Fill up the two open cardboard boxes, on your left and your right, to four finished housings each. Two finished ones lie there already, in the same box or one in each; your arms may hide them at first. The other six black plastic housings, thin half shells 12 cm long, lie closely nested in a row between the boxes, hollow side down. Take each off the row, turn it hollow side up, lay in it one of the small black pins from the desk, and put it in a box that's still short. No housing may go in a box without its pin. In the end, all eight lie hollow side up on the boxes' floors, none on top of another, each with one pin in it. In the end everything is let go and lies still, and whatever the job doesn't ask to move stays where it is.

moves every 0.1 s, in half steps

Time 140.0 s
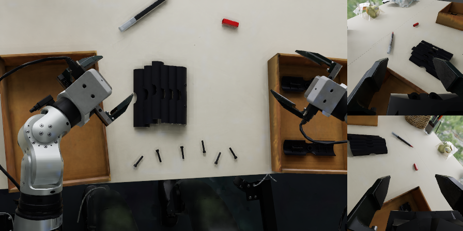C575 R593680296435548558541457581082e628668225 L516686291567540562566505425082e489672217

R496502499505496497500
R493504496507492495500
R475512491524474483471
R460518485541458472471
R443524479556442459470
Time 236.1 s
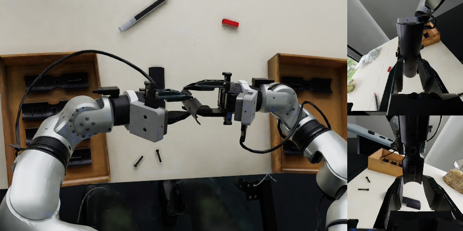C575 R545682281400502497497458591032e610663248 L546672277598516514505546411026e486644237

L500500500500500500513
R523502499498502489490 L483506494501508506508
R546506498496504479490 L468512487501516515500
R557514490490510451490 L465532480501534533500
R555520483484514431490 L473552472502548548500
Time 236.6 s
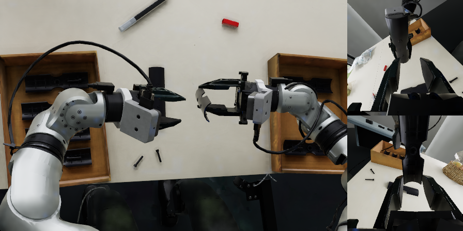C575 R552682282401515501495459591032e617657247 L543674275597524504492547412036e486643237

R555528473480516414490 L481570467501560560493
R554536467475518409490 L481580463500564566493
R562540469474522404490 L478584462501566570492
R570542470474524402490 L473584463503566572495
R575540473474528402490e471452522 L471584465503566572494
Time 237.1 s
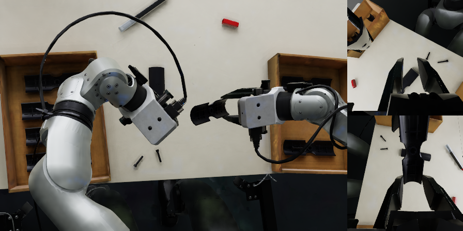C575 R566686278439579508486480597032e623633246 L541690267562567460428528436025e497644248

R581536477477528401490e452464534 L471582465503566572500
R574526479479526409490 L472576467501552560500
R568514488485526421490 L476568470502540546500
R557512492488522442490 L482548480502520527500
R544508497492518461490 L488530487503510515500
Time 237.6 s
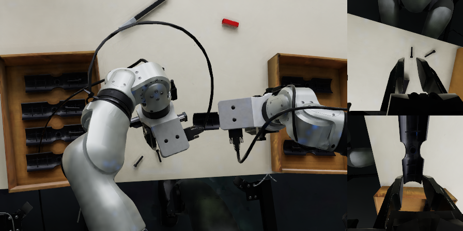C575 R578690274495600501492498600032e611626254 L539703260523582447407502463022e506646254

R527504500496512481490 L491516494500502508500
R512502501498508491490 L491508496499502506500
R505500503 L493506496
R503500505 L493506496
R503498505 L493506496
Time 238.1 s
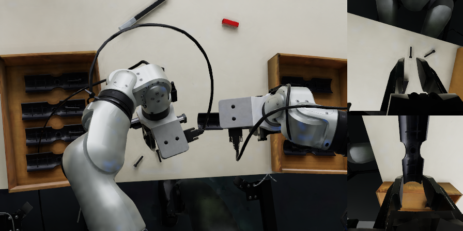C575 R580691273501600500495500600032e609626254 L539704260522582447407501464022e506646254

R501498504 L493506496
L497504497
hold
hold
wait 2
L505516489502504500495
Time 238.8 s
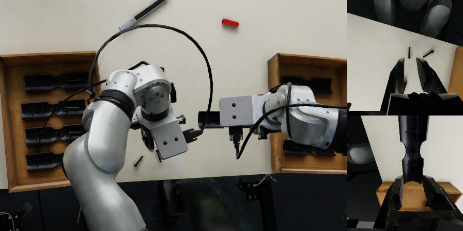C575 R580691274501600500496500600032e609626254 L538705260520582447407500464021e507646254

L509532477502508500495
L508534475500508502500
L506524483
L502514492
L501512496
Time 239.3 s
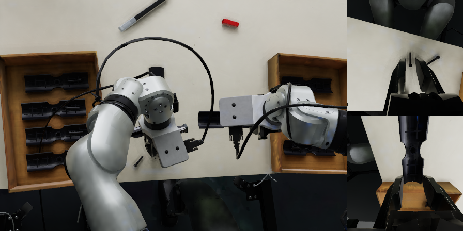C575 R580691274501600500496500600032e609626254 L540710256518582446406499467017e507648254

L500510498500500500495
L501512496500500500495
L503512497500498500485
L503512497500498500486
L502512498
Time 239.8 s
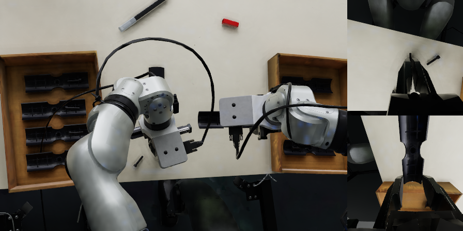C575 R580691274501600500496500600032e609626254 L540710256518582446405500469002e508648254

L502510498
L500510498
L500510498
L505484503498486500498
L508456508497476497498
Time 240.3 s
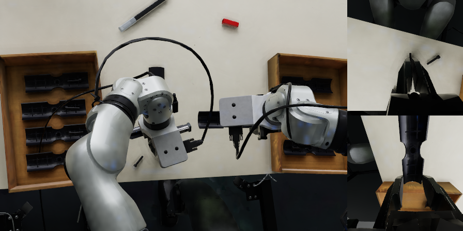C575 R580691274501600500496500600032e609626254 L539709257520582447406500465002e506647253

L519432518492452490498
L529422529488432481498
L534422540485414476498
L541420548483406474498
L542418552484402472498
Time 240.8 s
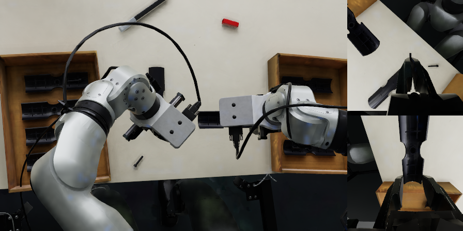C575 R580691274501600500496500600032e609626254 L543694265557574463441504419002e496638248

L542420552484400472498
L560436542485402474498
L579454532485406476498e479492475
L564476514487440483498e490504490
L538486506494468490498
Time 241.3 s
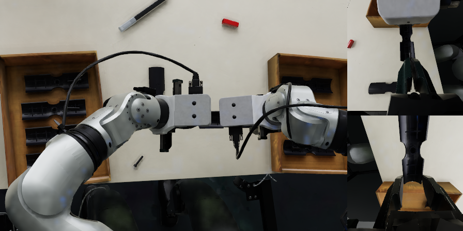C575 R580691274501600500496500600032e609626254 L555684273579561502503499400002e490634242

L517488508501490496498
L512490503
L507490504
L507488504
L507488504
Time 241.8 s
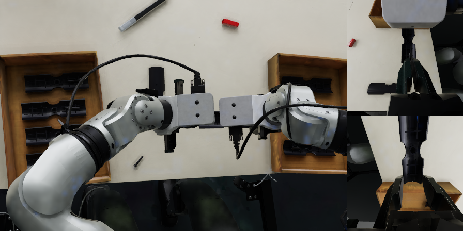C575 R580691274501600500496500600032e609626254 L556684273579561503505498400002e490634242

L505488503
L505492503
L503494503
L502496502
hold
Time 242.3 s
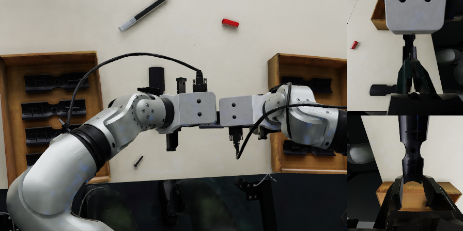C575 R580691274501600500496500600032e609626254 L556683273580560504505499400002e491634243

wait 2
L520510500
L541520501
L533522501
L511520505
L499514504
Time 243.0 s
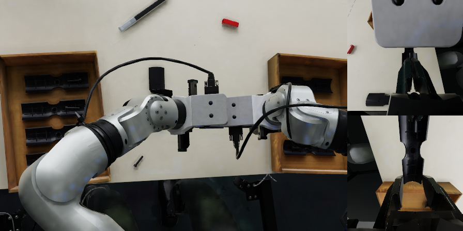C575 R580691274501600500496500600032e609626254 L562685273580559504505500400002e493636246

L500512500
L498508500500500500514
L496506499500500500509
L472490498500500502505
L447474497
